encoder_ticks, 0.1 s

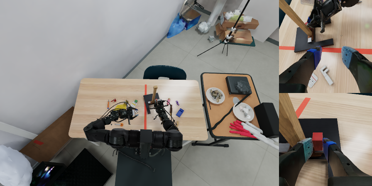R joints 28 9 -45 28 36 1 22, 427 -101 51, 90 24 -36, 25 -97 -1, 14. L joints -26 -63 61 101 -17 -25 -11, 256 62 182, 31 -82 -48, -93 -16 -33, 30. Camera -160 24 1328, 46 2 -89, 4 -100 0
2371,2150,1531,2362,2458,2054,2301,14,1751,1328,2743,3200,1850,1760,1926,30

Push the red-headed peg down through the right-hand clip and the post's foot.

2372,2150,1530,2361,2457,2054,2302,26,1751,1328,2743,3200,1850,1760,1926,31
